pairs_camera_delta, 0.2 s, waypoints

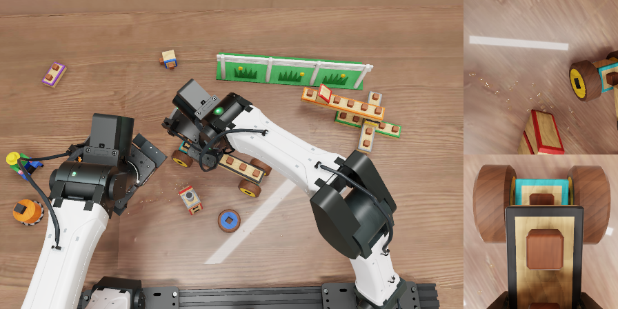R -59 -12 875, -23 20 95, 44 -85 29, 31. L -184 35 771, 3 -3 100, 63 -77 -4, 93. Camera 903, 0 -33 -94

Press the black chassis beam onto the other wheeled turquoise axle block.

R: position x=-15 y=-10 z=-8 rotation rx=+0.9 ry=-0.3 rz=+0.7 grip=-31 | L: position x=+0 y=+0 z=+0 grip=+1
